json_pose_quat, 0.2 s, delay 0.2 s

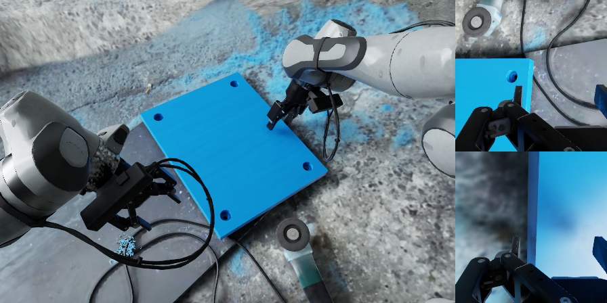R 645 -236 30, -11 42 -90, -22 87 44, 78. L 411 152 217, -33 -43 -84, -32 89 -33, 77. Camera 151 101 876, 47 -16 -87, -33 -94 0
{"right": {"position": [0.645, -0.236, 0.030], "rotation": [0.030, 0.122, -0.967, -0.222], "gripper": 0.078}, "left": {"position": [0.411, 0.152, 0.217], "rotation": [0.200, 0.124, -0.951, 0.199], "gripper": 0.077}}

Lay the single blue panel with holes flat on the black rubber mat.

{"right": {"position": [0.641, -0.216, 0.034], "rotation": [0.031, 0.124, -0.966, -0.225]}, "left": {"gripper": 0.078}}
